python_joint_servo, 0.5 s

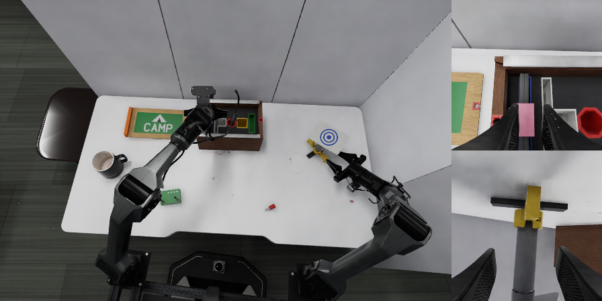R joints -38 126 -65 82 59 35, 423 -413 68, 69 55 -47, -64 76 -6, 49. L joints -29 127 -116 24 51 -42, 533 80 183, 61 0 -79, 3 -100 3, 19. Camera 52 -18 996, 37 3 -93, 7 -100 0
right.servo_j([-0.663, 2.198, -1.135, 1.429, 1.031, 0.614])
right.gripper.move(0.049)
left.servo_j([-0.512, 2.216, -2.019, 0.412, 0.882, -0.729])
left.gripper.move(0.019)

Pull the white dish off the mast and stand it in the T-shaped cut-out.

right.servo_j([-0.624, 2.286, -1.172, 1.558, 1.126, 0.586])
right.gripper.move(0.051)
left.gripper.move(0.020)
